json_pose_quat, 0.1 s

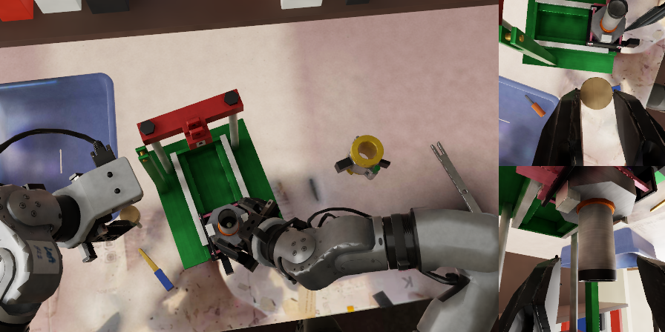R 249 34 115, 44 53 -72, -77 64 0, 56. L 249 162 225, 16 -45 -88, -93 -38 3, 23. Camera 107 22 899, 27 -3 -96, -9 -100 0
{"right": {"position": [0.249, 0.034, 0.115], "rotation": [0.335, -0.396, 0.840, 0.160], "gripper": 0.056}, "left": {"position": [0.249, 0.162, 0.225], "rotation": [0.149, 0.806, -0.537, 0.197], "gripper": 0.023}}

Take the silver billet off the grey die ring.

{"right": {"position": [0.251, 0.036, 0.108], "rotation": [0.334, -0.396, 0.840, 0.161]}, "left": {"rotation": [0.149, 0.807, -0.537, 0.197], "gripper": 0.000}}
